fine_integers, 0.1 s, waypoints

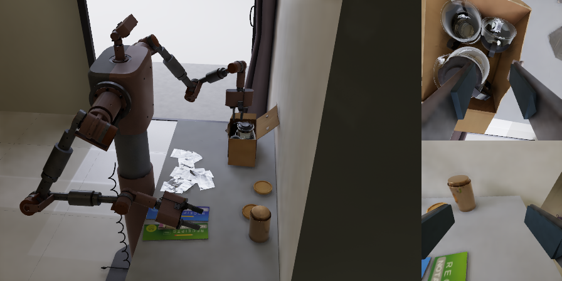R 369 -416 195, 94 -1 -35, -2 -100 -3, 78. L 487 359 194, -3 -16 -99, -96 -27 8, 35. Camera 534 -1562 1356, -8 82 -56, 99 10 0
36883,-41624,19482,-25722,554,-17850,7800,48671,35878,19444,23906,-17940,1065,3522

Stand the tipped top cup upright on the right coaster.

36875,-41675,19453,-25744,550,-17841,7800,49191,34849,19019,20982,-20925,1053,3377
